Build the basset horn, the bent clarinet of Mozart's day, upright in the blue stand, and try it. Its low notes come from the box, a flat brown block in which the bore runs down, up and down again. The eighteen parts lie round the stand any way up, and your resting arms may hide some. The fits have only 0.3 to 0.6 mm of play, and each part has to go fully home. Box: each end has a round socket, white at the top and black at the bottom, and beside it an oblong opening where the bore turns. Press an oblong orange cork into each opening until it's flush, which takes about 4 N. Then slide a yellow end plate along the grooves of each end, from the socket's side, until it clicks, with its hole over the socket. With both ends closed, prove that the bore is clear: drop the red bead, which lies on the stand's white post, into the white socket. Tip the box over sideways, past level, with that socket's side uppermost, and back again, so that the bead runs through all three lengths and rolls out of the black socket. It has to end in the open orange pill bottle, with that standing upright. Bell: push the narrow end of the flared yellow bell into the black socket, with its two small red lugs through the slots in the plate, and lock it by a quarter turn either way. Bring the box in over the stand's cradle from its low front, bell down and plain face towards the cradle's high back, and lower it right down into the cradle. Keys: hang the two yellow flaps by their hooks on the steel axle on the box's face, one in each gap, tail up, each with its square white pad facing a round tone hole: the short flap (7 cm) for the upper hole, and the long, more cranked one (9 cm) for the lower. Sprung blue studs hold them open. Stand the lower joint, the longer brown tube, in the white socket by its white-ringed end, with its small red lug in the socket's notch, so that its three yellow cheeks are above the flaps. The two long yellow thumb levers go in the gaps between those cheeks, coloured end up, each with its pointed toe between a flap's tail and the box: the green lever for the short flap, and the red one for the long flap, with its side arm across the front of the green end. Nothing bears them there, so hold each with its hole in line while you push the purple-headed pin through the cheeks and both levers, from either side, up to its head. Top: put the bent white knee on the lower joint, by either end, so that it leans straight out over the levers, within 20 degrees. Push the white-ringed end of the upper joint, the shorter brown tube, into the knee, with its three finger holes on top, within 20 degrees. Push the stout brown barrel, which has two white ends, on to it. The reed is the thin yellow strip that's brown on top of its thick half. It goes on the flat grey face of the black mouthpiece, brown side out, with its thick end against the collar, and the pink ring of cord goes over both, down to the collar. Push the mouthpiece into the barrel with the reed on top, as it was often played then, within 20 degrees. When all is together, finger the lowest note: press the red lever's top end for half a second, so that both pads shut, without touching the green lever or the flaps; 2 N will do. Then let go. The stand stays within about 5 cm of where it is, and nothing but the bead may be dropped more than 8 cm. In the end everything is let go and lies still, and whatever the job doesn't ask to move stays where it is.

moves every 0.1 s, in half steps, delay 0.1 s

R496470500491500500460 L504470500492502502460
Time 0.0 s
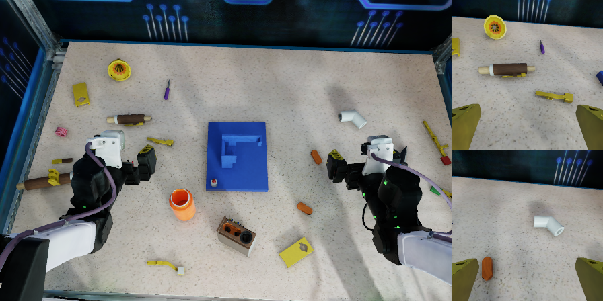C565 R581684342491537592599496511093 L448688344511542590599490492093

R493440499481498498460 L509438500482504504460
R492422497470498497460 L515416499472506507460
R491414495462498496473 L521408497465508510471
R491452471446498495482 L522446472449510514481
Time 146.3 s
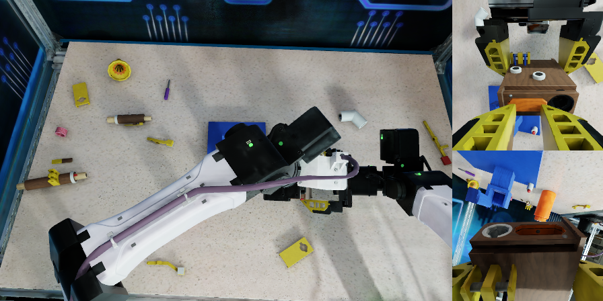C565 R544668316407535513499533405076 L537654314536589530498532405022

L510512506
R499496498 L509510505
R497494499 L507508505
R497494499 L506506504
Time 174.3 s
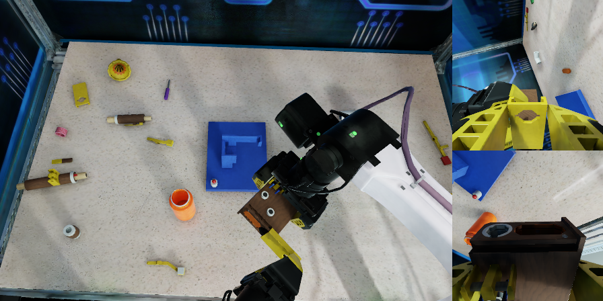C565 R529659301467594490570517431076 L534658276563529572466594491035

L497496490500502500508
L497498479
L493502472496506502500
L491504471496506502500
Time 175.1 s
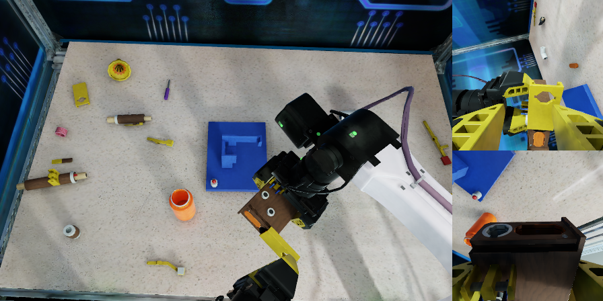C565 R529659301468594490570517431076 L531653275562525574470595493044

L492526470493506508500
L497526475493506508500
L499528479493506508500
L500530482493506508500
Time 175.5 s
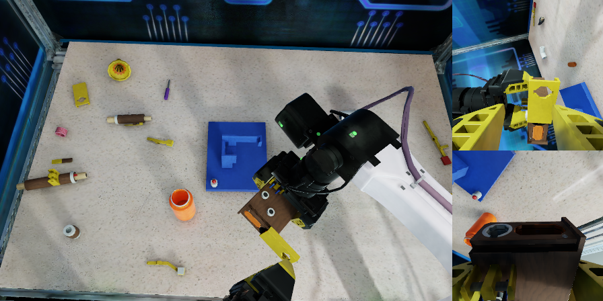C565 R529659301468594490570517431076 L529652273562525574470595493044

L502528481493508508500
L504526480495508507500
L504526480494508505500
L506526484494508505500
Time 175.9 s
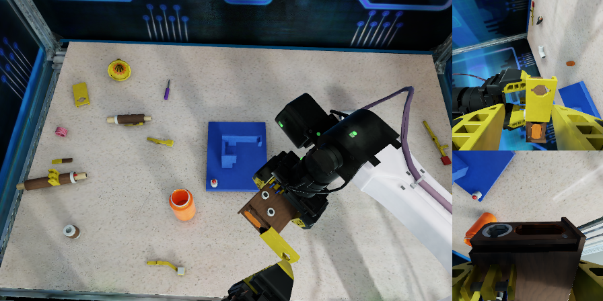C565 R529659301468594490570517431076 L529653272562526574469595493044

L506520488495506504500
L507514492495506504500
L507510492497504504500
L506508495
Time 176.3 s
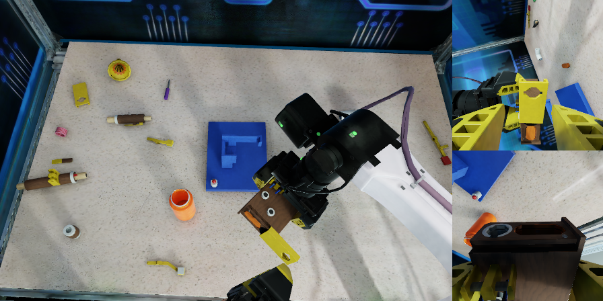C565 R529659301468594490570517431076 L528655271563529573467594491044

L505504497
L506502499
L504502500
hold
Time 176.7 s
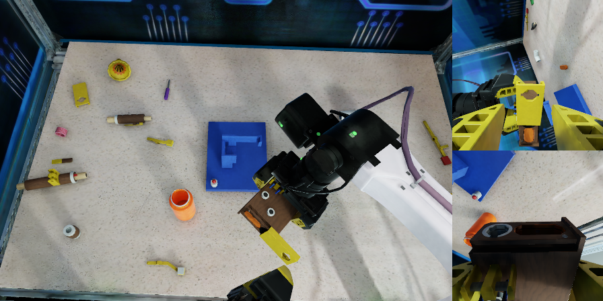C565 R529659301468594490570517431076 L529656271563530572466594491044

L503496501
L503494501
L503494501
L503494501
L503494501
L502492499
L484482523494494496500
L469474546487488495500
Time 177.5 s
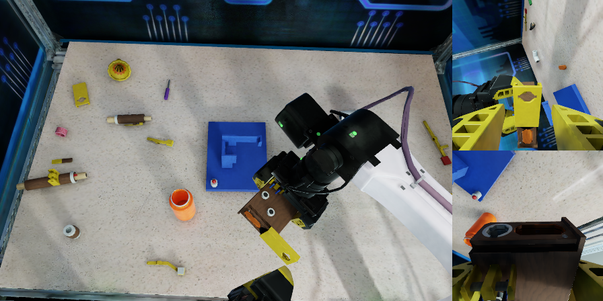C565 R529659301468594490570517431076 L529657271563530572465593491044

L464470550484488494500
L452458561480482492500
L444458558478482491500
L436464562475480490500
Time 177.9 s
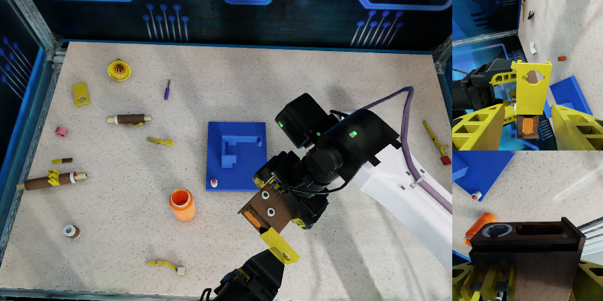C565 R529659301468594490570517431076 L524653279558534574468593482044

L450476544481486493500
L446482539480486492500
L441482539478484491500
L432476548475480490500
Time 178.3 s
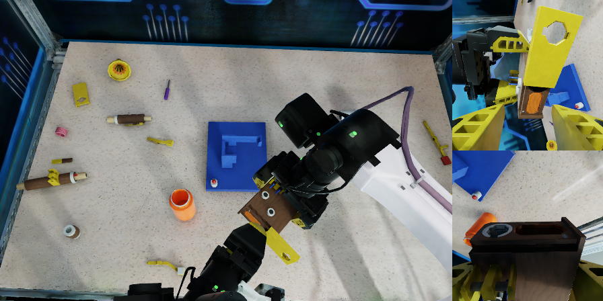C565 R529659301468594490570517431076 L517650287552540576472591470044

L424468550475476485500
L422474544473476484500
L431486531475480485500
L427488528473478484500
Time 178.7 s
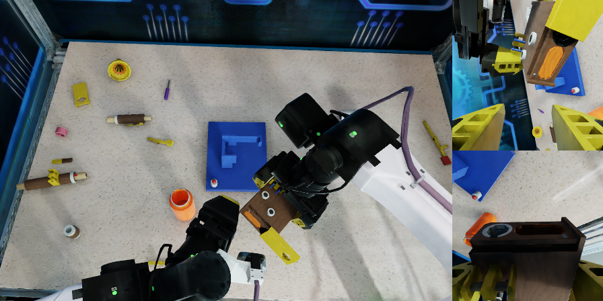C565 R529659301468594490570517431076 L506647296543546578483589457044

L424488526470476483500
L439488521477480484500
L434488516476478483500
L431492513473476480500
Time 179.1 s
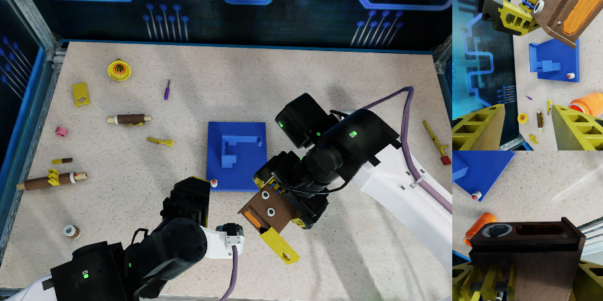C565 R529659301468594490570517431076 L496646301536553577495583445044

L418488519471468476500
L417486516470466474500
L423490506469466473500
L425494501469466473500
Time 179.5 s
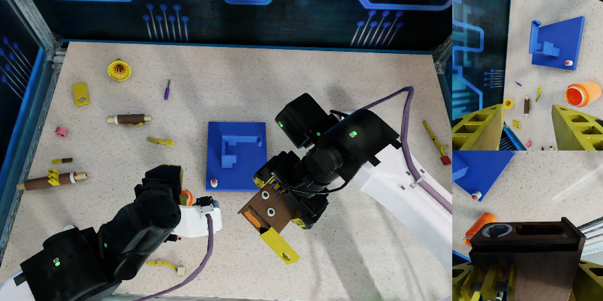C565 R529659301468594490570517431076 L484645306528560575513575435044

L429498496470466470500
L432498493472466469500
L438498490474466468500
L441496488474466468500
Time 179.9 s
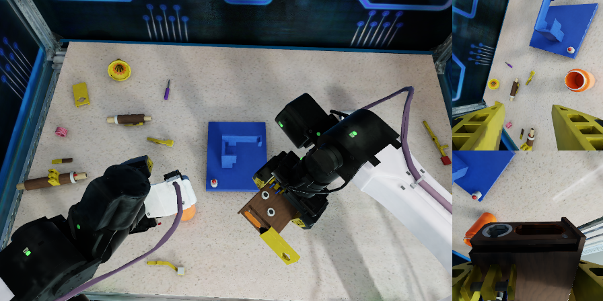C565 R529659301468594490570517431076 L472645308519568571535563431044

L447498486475466467500
L448498485477466467500
L452502483477466467500
L454500482479464466500
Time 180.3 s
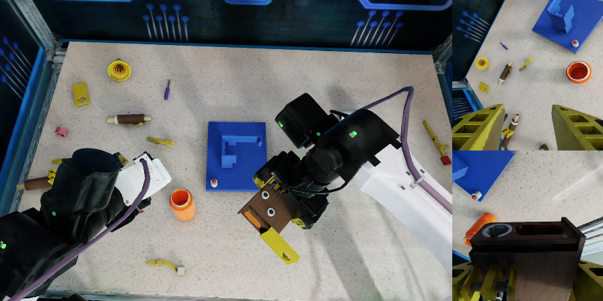C565 R529659301468594490570517431076 L463646309515574566557548433044

L459500484481464465500
L462502485481464465500
L465506488483464464500
L466508490483464464500
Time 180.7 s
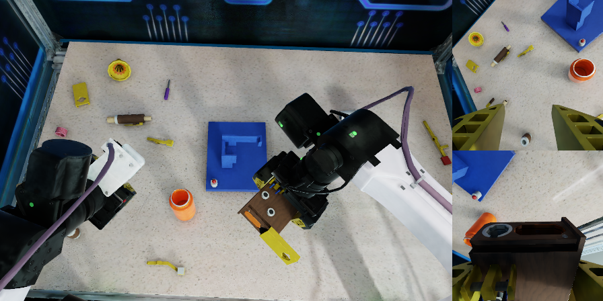C565 R529659301468594490570517431076 L455647309512578561576532444044

L472510493484466466500
L478512495484470468500
L485512496486476471500
L489510496491482476500
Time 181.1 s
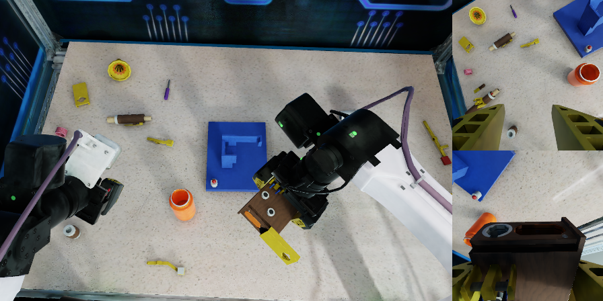C565 R529659301468594490570517431076 L449649309512581558589517458044

L491510495492484479500
L493510495493486481500
L492514497491486482500
L490518498491486482500
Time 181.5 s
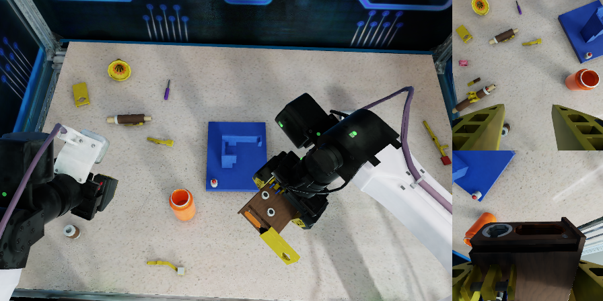C565 R529659301468594490570517431076 L447649310513581557594508467044

L494518496491490486500
L499514494495494489500
L504512494497498493500
L503512492497500495500
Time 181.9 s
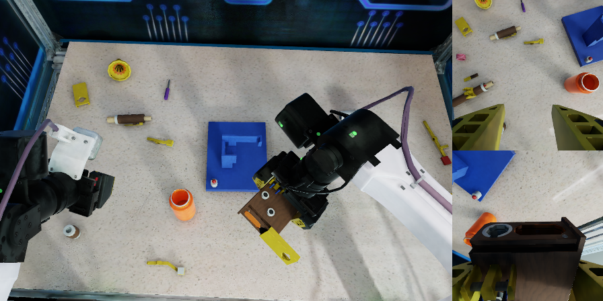C565 R529659301468594490570517431076 L446650310514581556596503472044

L503512492496500495500
L503512492
L501512493
L499510494
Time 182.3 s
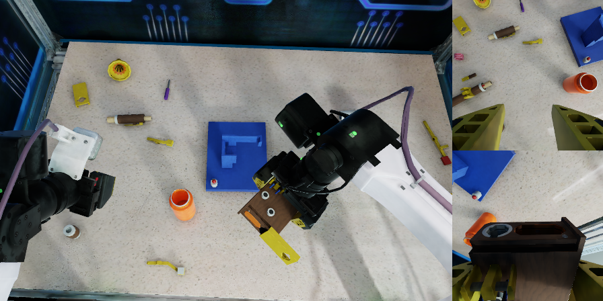C565 R529659301468594490570517431076 L446650310515582556596502472044

L500506496
hold
hold
hold
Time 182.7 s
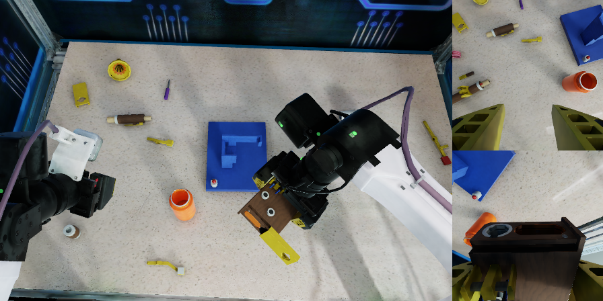C565 R529659301468594490570517431076 L446651310516582555596500472044

R496502506513488498490
R495504513524476499490
R496508520534468497490
R497508526543462497490
R494502534550460498490
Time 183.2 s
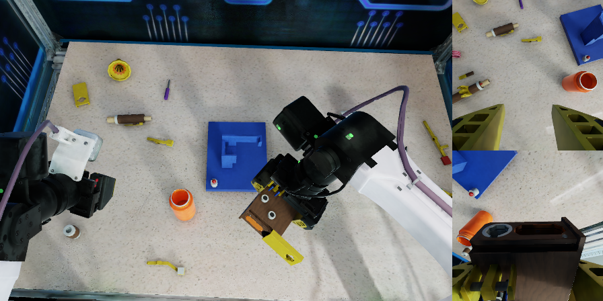C565 R529661300470595490577518439076 L446651309516582555596500472044

R493494541555460500490
R492486544557458499490
R489484547559458498490
R489484550559460498490
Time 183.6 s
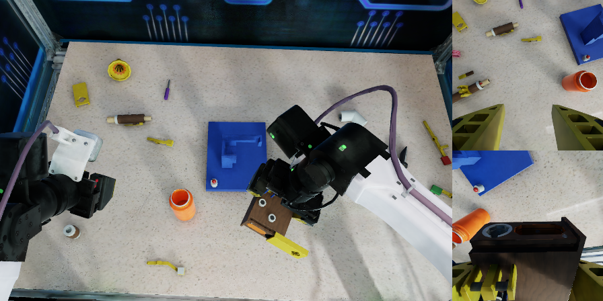C565 R529664302472596499588525459076 L446652309516582555596500472044

R489484552561460497490
R488482553561460497490
R485478556563460496490
R481474558564462496490
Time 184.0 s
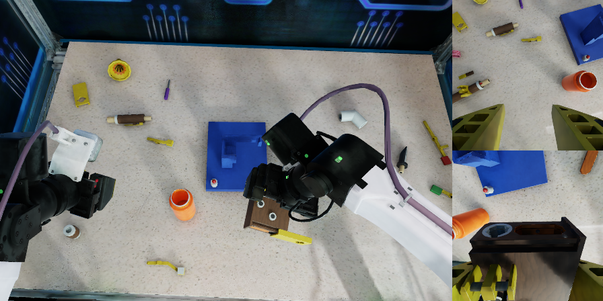C565 R528667305473596510595528483076 L446651309516582555596500472044

R480472561564462496490
R480470561565464493490
R478466561565464493490
R477462562567466492490
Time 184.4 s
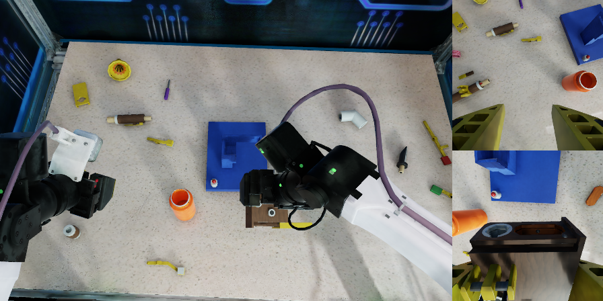C565 R526669308474594521597524508076 L446651309516582555596500472044

R477458562568466494490
R478454564570468493490
R476452565570468493490
R474446566570470493490
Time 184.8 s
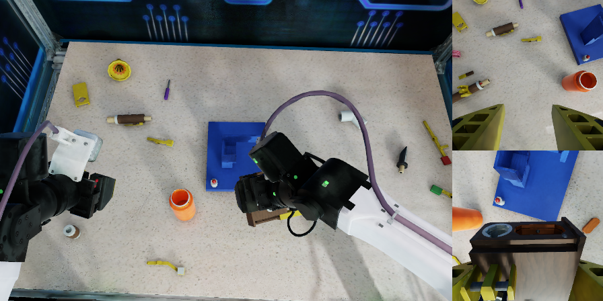C565 R524671311475591533594514532076 L446651309516582555596500472044

R472444567572472492490
R473440564571474490490
R473436564573474489490
R474430561573476489490
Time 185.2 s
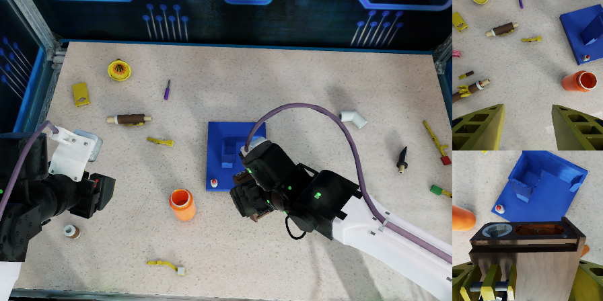C565 R522673315475586545586498551076 L446651309516582555596500472044

R476428560573478489490
R477424558574480489490
R477420558575480490490
R478418555575482490490
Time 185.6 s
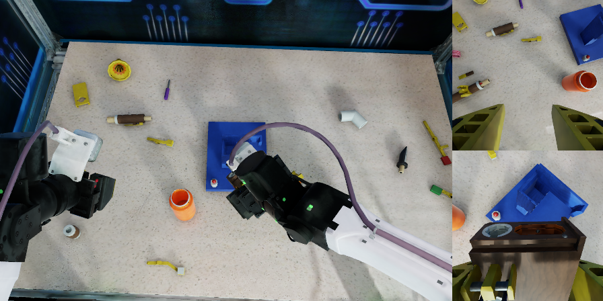C565 R519674318475579557574478563076 L446651309516582555596500472044

R478412555575486490490
R479408552574488489490
R480404550576490488490
R482406546576492488490
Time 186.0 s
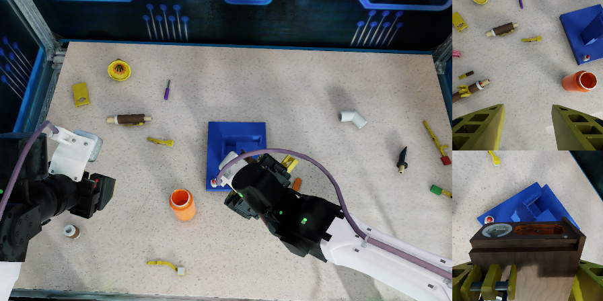C565 R517674321475569568559456567076 L446651309516582555596500472044

R487410542574496487490
R490410538573498485490
R491408536573500485490
R491412533570504484490
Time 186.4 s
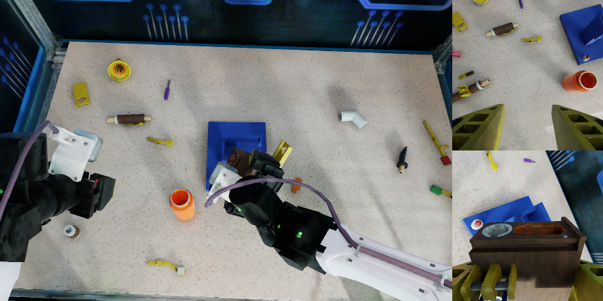C565 R515672322475556579543433561076 L446651309516582555596500472044

R494418529569506482490
R499424525566510481490
R502432519566514480490
R507434514563516479490
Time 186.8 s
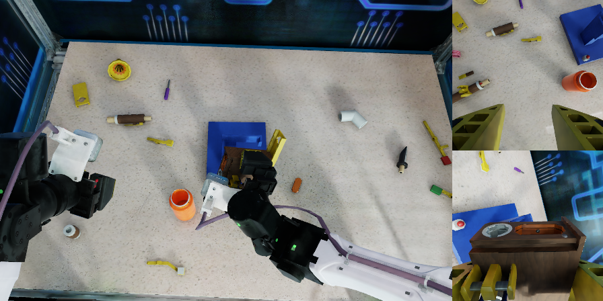C565 R513669323476541588525415546076 L446651309516582555596500472044

R510434511561520479490
R516434506559524480490
R520438499557526479490
R526446494552530479490
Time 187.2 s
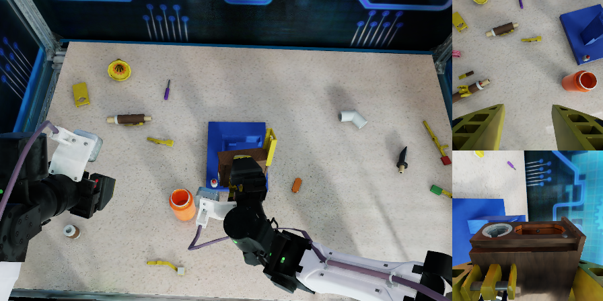C565 R512670323481526595503404527076 L446651309516582555596500472044

R529452491548532484490
R531450492539530494490
R534452492532528502490
R534452492526526508490
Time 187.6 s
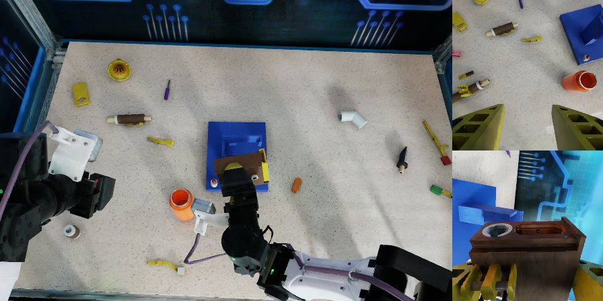C565 R512671321488514598484402512076 L446651309516582555596500472044

R531460492524526508490
R530472488520524506490
R530480488519524507490
R530478488515522508490
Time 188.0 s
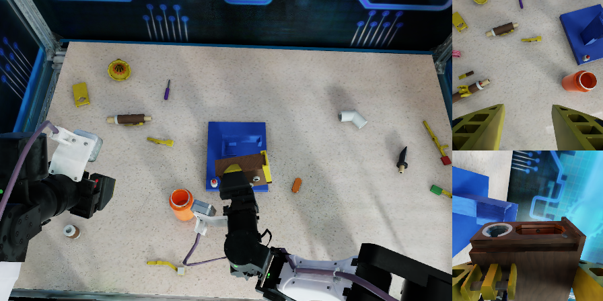C565 R513670320494507600477403505076 L446651309516582555596500472044

R529472491513520514490
R528468493513518518490
R526470494511516519490
R524474495510514520490
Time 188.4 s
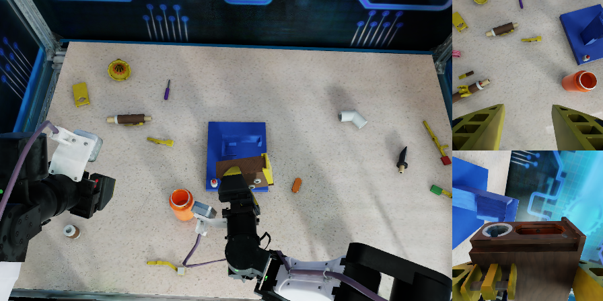C565 R514670320497504600474403503076 L446651309516582555596500472044

R523476493510512520490
R520478495507510519490
R514482498506508517490
R508484498504506513490
